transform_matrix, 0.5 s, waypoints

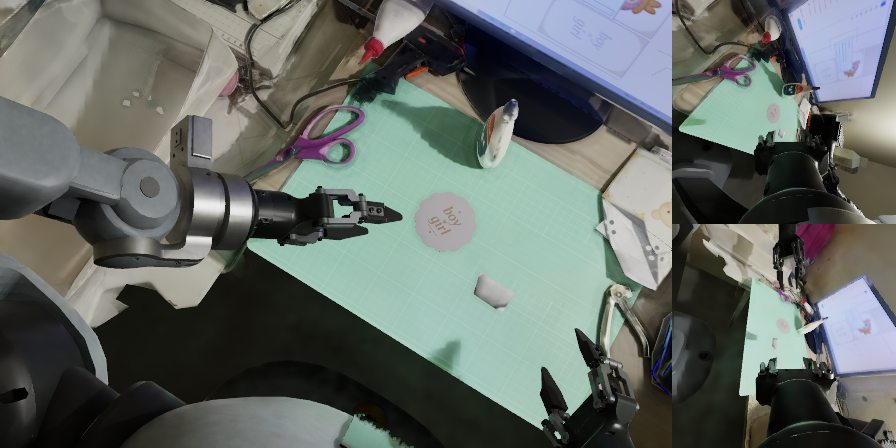R 280 -125 127, 58 48 -65, 77 -7 64, 59. L 299 119 136, 50 -63 -59, 36 -47 81, 59. Camera 84 40 1016, 21 13 -97, 53 -85 0
right matrix: -0.263 0.768 0.584 0.280 0.875 -0.066 0.480 -0.125 0.407 0.637 -0.655 0.127; gripper: 0.059
left matrix: 0.788 0.362 0.498 0.299 0.616 -0.467 -0.635 0.119 0.003 0.807 -0.591 0.136; gripper: 0.059

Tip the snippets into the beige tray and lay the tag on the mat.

done
